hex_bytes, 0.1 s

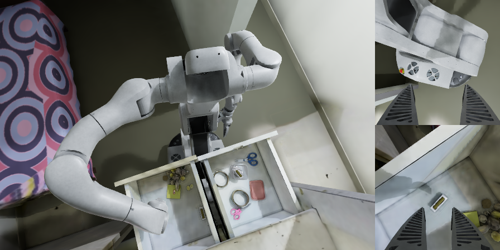R -155 975 -207, -13 99 -10, 24 13 96, 64. L 249 1323 273, -9 92 -39, -43 31 84, 119. Base. Camera 1055, 0 97 23, 100 0 0

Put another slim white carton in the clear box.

85283B83079B7FD8E8746800800800800800800030800800800
